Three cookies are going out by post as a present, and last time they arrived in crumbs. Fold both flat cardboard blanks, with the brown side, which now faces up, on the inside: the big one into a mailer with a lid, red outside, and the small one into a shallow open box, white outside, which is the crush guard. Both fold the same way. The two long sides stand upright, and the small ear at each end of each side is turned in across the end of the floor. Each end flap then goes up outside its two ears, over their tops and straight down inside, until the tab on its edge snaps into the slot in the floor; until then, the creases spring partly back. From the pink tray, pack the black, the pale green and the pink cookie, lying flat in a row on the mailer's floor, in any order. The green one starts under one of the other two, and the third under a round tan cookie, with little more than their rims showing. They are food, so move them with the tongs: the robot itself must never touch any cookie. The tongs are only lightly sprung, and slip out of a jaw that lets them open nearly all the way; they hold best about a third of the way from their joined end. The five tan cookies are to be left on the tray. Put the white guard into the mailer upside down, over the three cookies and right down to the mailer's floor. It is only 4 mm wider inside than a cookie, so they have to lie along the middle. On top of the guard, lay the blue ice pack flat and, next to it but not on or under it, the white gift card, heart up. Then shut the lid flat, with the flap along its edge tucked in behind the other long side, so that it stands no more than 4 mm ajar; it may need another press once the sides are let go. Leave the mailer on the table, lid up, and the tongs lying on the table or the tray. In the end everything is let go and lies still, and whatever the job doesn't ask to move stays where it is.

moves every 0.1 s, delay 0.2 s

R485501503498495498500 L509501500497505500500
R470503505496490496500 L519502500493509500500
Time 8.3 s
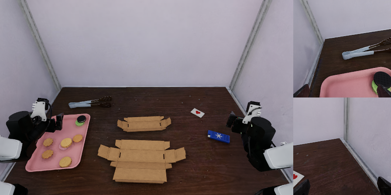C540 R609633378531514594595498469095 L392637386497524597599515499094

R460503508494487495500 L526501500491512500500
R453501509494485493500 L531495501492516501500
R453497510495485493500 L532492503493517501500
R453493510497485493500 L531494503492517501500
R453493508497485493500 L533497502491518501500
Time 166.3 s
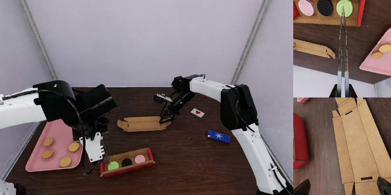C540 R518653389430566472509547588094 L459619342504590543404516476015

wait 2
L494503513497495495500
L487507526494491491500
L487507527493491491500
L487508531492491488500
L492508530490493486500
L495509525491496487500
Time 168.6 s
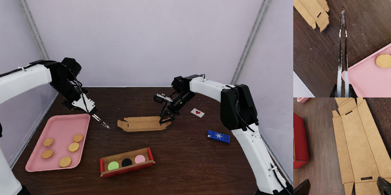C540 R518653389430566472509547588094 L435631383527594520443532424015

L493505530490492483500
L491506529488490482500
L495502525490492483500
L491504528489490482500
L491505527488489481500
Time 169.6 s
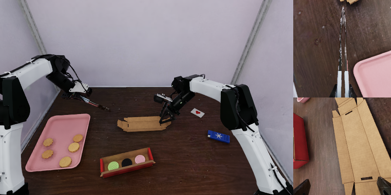C540 R518653389430566472509547588094 L423637408546588515472530409015

L490507523491489480500
L494502522493491481500
L492508524496490480500
L491514523497489479500
L492514522498489480500
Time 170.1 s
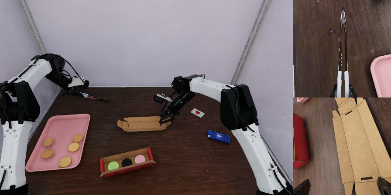C540 R518653389430566472509547588094 L417641420555582517489528405015

L494523522496488478500
L497532519492488477500
L501537513488488476500
L504541508484488476500
L505534504487491480500
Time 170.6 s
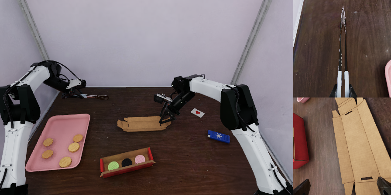C540 R518653389430566472509547588094 L413649427563574521507522403015

L505525503491494484500
L504515504496497487500
L503511503499498489500
L502510503499499490500
L502508503500499490500
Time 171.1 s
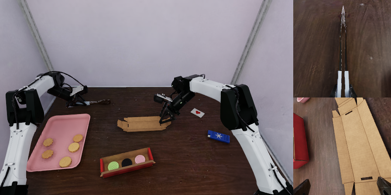C540 R518653389430566472509547588094 L414663427569570517518507402015

L501506502499499491500
L501505502499499492500
L501505501499500492500
L500504501500500493500
L500504501500500493540
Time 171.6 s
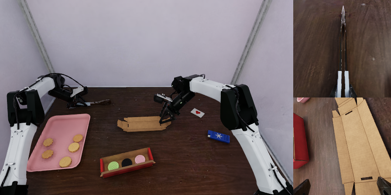C540 R518653389430566472509547588094 L414664428571568517518506402015

L500503500500500493540
L500502500500500494533
L500500501500500495506
L501496502501500497500
L502495501
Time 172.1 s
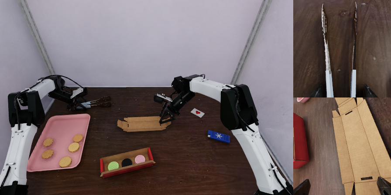C540 R518653389430566472509547588094 L414666427573566517519504402057

L502496499
L501498498
L501498498
L501499498
L501484497500500500500
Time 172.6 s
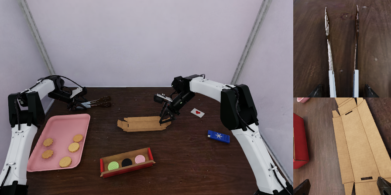C540 R518653389430566472509547588094 L414666428575564518519504402059

L501469495501500501500
L501457493
L501447491
L500442489503500501500
L500446486
L500463488
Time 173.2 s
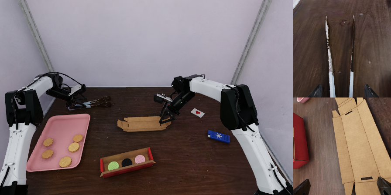C540 R518653389430566472509547588094 L414658427575564518519505402059

L499478491
L499489494
L499493495
L498493497
L498493497
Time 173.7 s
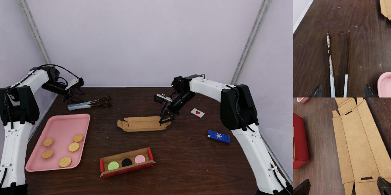C540 R518653389430566472509547588094 L415649425575563519519506402059

L498492498
L498493498
L499493499
L499494500
L500497501
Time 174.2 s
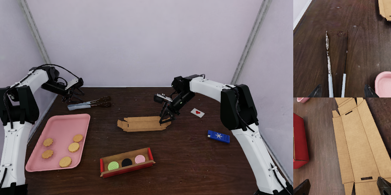C540 R518653389430566472509547588094 L415648424575564518520505402059

hold
L500503501
L500503501
L500503501
L500503501
L500503501
L500503501
L500503501
L500503501
L500503501
L500503501
L500503501
L500503501
L500503501
L506496496
L512490491
L524491482502500502500
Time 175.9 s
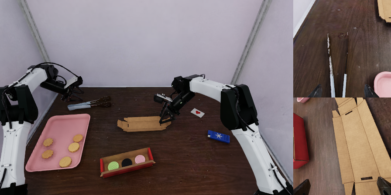C540 R518653389430566472509547588094 L415646424575563519519507402059

L534487475506500505500
L540481475512500508500
L542478482518500510500
L538483487519498510500
L534492487517496510500
